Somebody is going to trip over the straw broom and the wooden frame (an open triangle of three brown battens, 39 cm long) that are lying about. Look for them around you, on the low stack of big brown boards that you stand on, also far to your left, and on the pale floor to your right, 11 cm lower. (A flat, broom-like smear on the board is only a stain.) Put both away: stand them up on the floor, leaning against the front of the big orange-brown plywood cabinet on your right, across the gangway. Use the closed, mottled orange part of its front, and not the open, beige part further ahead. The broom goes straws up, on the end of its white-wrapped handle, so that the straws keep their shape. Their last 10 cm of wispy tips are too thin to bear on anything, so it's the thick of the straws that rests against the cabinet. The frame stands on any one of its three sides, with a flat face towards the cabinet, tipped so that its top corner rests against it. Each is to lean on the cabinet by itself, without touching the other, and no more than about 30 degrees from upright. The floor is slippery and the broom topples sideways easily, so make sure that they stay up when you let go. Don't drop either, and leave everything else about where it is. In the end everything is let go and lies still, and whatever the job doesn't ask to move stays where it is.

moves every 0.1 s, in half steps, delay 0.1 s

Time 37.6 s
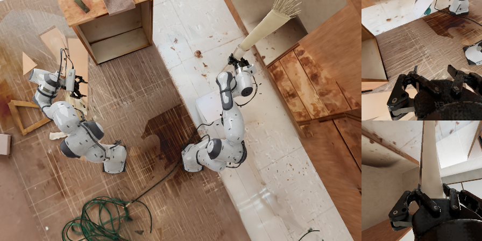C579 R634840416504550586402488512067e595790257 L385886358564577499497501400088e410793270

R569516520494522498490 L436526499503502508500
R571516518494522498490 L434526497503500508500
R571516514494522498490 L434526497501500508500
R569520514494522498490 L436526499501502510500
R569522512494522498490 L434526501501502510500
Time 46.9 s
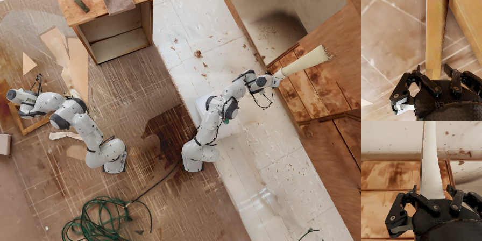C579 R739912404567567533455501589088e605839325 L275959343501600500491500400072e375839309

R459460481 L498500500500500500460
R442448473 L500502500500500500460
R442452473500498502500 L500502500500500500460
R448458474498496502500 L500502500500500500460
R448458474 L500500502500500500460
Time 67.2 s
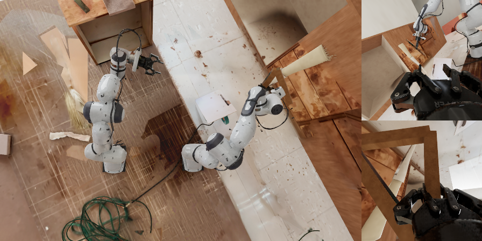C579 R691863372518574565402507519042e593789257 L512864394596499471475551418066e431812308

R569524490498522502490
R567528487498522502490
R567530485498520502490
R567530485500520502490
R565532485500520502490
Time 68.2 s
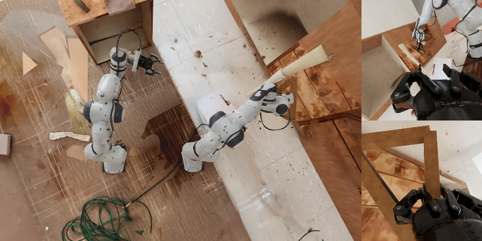C579 R724880366536577553416502554042e599798287 L512864394596499471475551418066e431812308

R558540483502520502490
R558542481502518502490
R560542483502518502490
R558544483502518502490
R556544482502518502490
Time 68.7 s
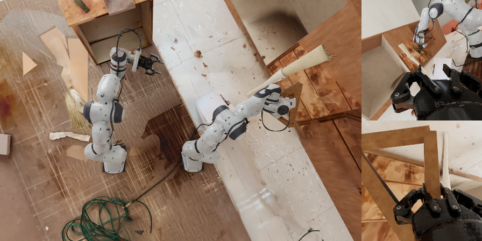C579 R738892362543577548427498568042e606806297 L512864394596499471475551418066e431812308

R554544482504518502490
R554546480504518500490
R554548480502518500490
R551548484502516500490
R551548484504516502490
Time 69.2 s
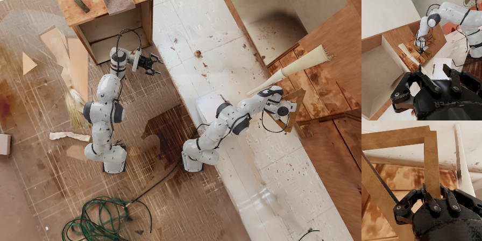C579 R750905358548577543439495579042e615817305 L512864394596499471475551418066e431812308

R552548480504516502490
R550550480504516500490
R549550486504514500490
R547550486504514500490
R551550486502514500490
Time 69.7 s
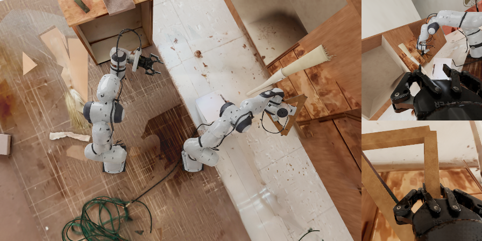C579 R761920355552576539450490586042e624830308 L512864394596499471475551418066e431812308

R551550488502512498490
R551550492504512498490
R533526493502506498490
R532516499500502498490
R534510507502502500490
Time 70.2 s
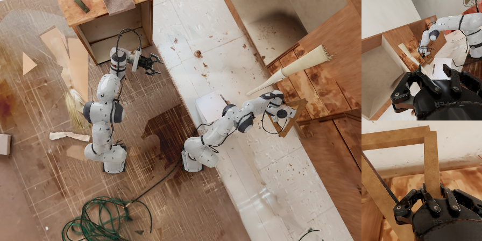C579 R771932354555575536458487590042e633844309 L512864394596499471475551418066e431812308

R540524503
R537526495498504500490
R528510500
R520502502
R518504497
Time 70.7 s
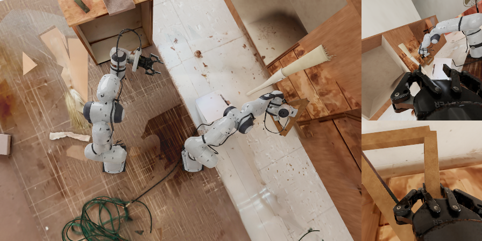C579 R778937357555575536459486590042e637854308 L512864394596499471475551418066e431812308

R519504492
R518502497
R516502499
R516504497
R515502493
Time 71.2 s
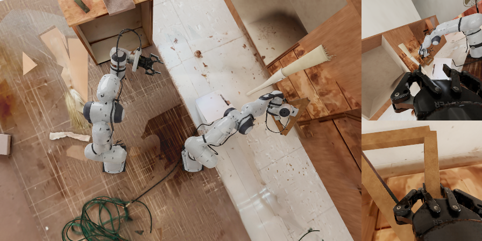C579 R781938358555575537459486590042e639859307 L512864394596499471475551418066e431812308

R511498491
R507496493
R505496492
R505496490
R505498492
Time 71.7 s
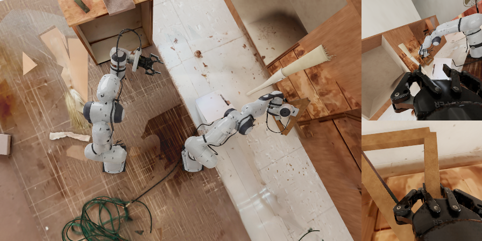C579 R782939358556575536459487590042e640861307 L512864394596499471475551418066e431812308

R502500496
hold
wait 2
R500506500
R500512500
R500512500
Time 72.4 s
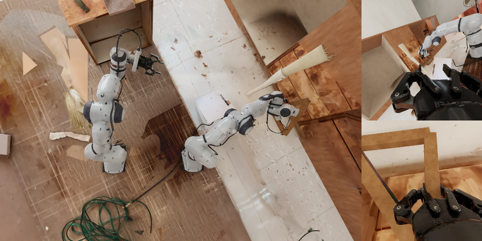C579 R782939357555575536459487590042e640861307 L512864394596499471475551418066e431812308

R502510500
R502510500
R502510500
R502512500
R502512500
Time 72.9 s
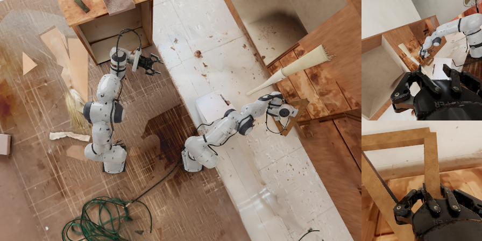C579 R782942357555575535460487591042e641863306 L512864394596499471475551418066e431812308

R502510500
R500516500
R500500500
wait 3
R500502500500500500528
R500500500500500500528
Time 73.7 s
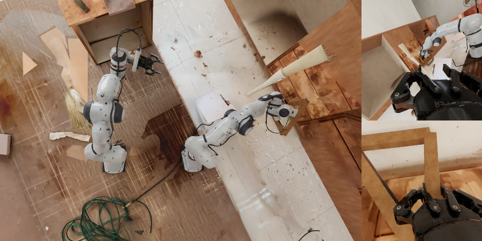C579 R783943357556575535460487591042e641864306 L512864394596499471475551418066e431812308

R500500500500500500528
R498504500500500502520
R498506500500500502511
hold
hold
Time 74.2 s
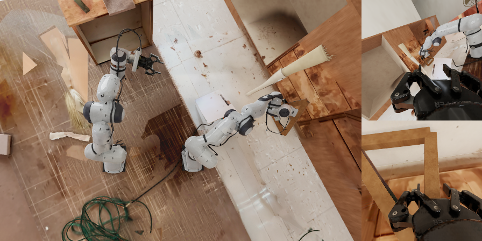C579 R783943357555575536460487591070e640862306 L512864394596499471475551418066e431812308

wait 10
R473466484
R448432468
R427410460
R427416462
R435436459
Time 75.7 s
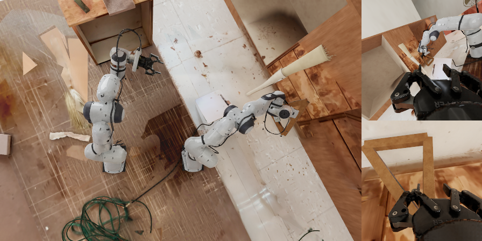C579 R774928352556575536460487590070e634843307 L512864394596499471475551418066e431812308

R437436465
R459460483
R483490493
R500514498
R500508502
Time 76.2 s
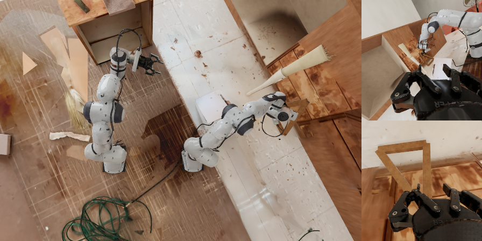C579 R764918346555575535460487591070e626827305 L512864394596499471475551418066e431812308

R500496504
hold
hold
hold
hold
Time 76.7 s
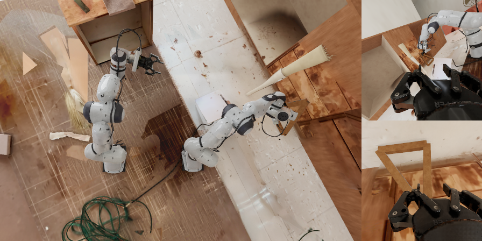C579 R765918346555575535460487591070e626827305 L512864394596499471475551418066e431812308

hold
hold
hold
hold
hold
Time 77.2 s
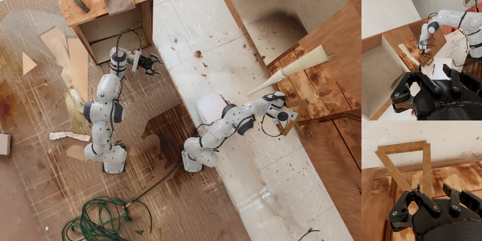C579 R764918346555575535460487591070e626827305 L512864394596499471475551418066e431812308

hold
hold
hold
hold
hold
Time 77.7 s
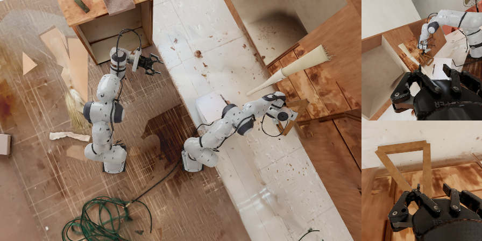C579 R764918346555575536460487591070e626827305 L512864394596499471475551418066e431812308

done
